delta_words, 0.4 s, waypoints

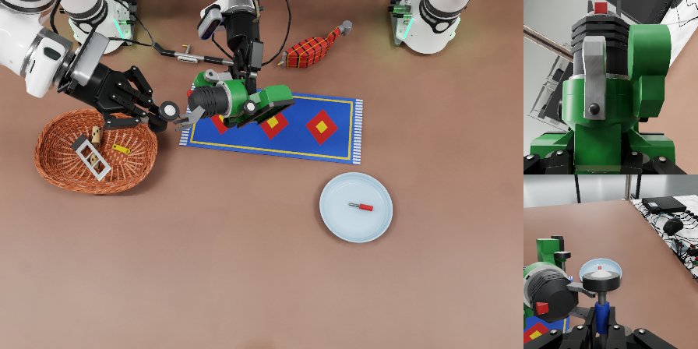R -200 629 338, 80 56 -23, -25 -5 -97, 14. L -45 710 438, 6 15 -99, -48 87 10, 41. Camera 1039, -2 94 33, 100 2 0

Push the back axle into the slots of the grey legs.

R right 4 down 1 near 2 tipaway 0 close 14 L right 0 close 40
